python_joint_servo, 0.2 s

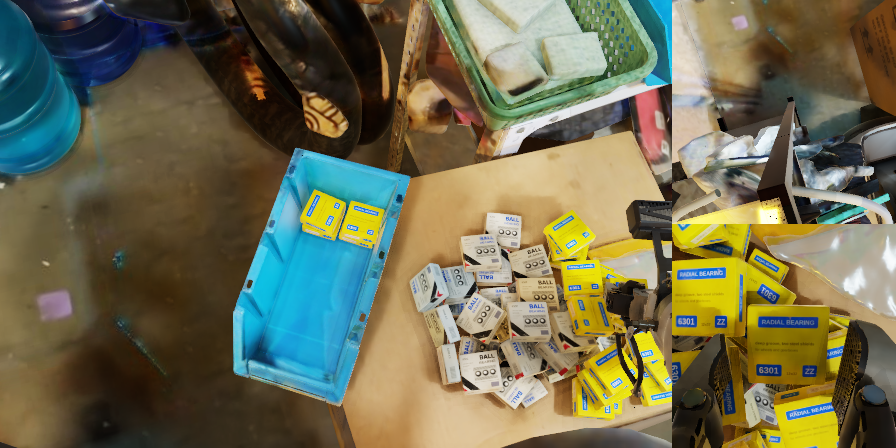R joints 42 -59 -102 -120 76 6 -31, 344 -393 85, 47 -13 -88, -30 -95 -2, 59. L joints 117 15 -147 -106 -14 11 -72, 461 341 474, 54 -14 -83, -29 -96 -3, 121. Camera 186 27 1016, 34 -9 -94, -26 -96 0
right.servo_j([0.731, -1.034, -1.779, -2.103, 1.332, 0.104, -0.537])
right.gripper.move(0.059)
left.servo_j([2.036, 0.255, -2.569, -1.854, -0.249, 0.199, -1.250])
left.gripper.move(0.121)

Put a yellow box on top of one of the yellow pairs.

right.servo_j([0.696, -1.028, -1.763, -2.079, 1.336, 0.105, -0.544])
